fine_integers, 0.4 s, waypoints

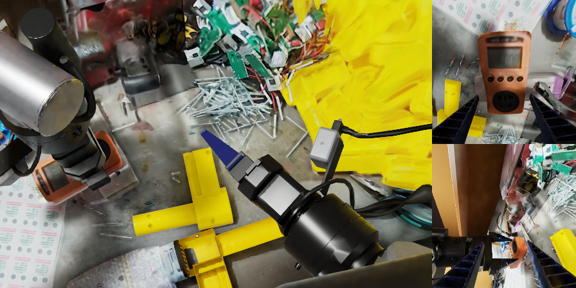R 362 -10 169, 86 44 -23, -8 -34 -94, 67. L 416 173 71, -1 0 -100, 95 30 -1, 81. Camera 144 41 843, 31 -7 -95, -22 -98 0
36215,-1045,16868,-17532,7726,-9499,6735,41610,17338,7111,-18533,-25295,104,8076

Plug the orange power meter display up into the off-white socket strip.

36206,-1031,16853,-17532,7731,-9486,6776,41653,17176,12391,-18607,-25333,103,8198
